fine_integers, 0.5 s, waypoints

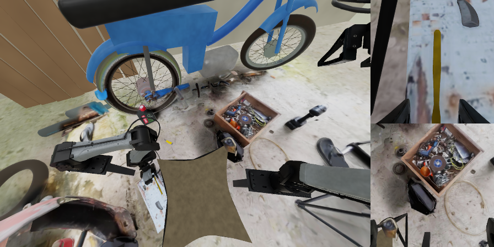R 272 -450 751, 48 -1 -88, -3 -100 0, 98. L -27 177 113, -54 -46 -70, -65 76 0, 44. Camera -43 -76 937, 49 9 -87, 10 -99 -5
27221,-44968,75075,30392,-416,7822,9820,-2718,17722,11333,8162,-22326,3407,4363

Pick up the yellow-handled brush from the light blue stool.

27226,-44966,75100,30388,-413,7837,9820,-3653,17563,11045,8081,-22204,3225,4290
